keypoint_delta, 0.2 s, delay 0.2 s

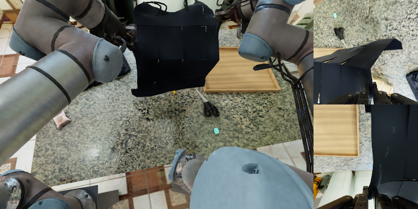R 281 380 576, -7 73 68, -100 -1 -10, 11. L -62 408 438, 46 83 31, -88 46 8, 9. Camera 777, 6 89 45, 100 -7 0

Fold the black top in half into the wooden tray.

R527497518490496505511496507 L523502523515490505498497505
